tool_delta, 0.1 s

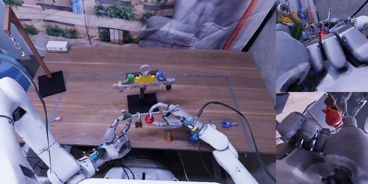R 67 697 360, -96 21 -21, 23 8 -97, 46, tips -54 -136 241, -50 -191 241, -19 -135 143, 4 -133 146, 21 -137 140. L -50 659 338, 50 -67 55, 76 65 10, 22, tips -78 151 215, -80 184 217, -35 141 113, -14 141 110, 7 145 107. Camera 881, 0 81 58, 100 0 0

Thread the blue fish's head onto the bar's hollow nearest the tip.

R491503468501504500502m500500500r500500500 L500500500500500500478t500499500i500501500r500500500l500500500
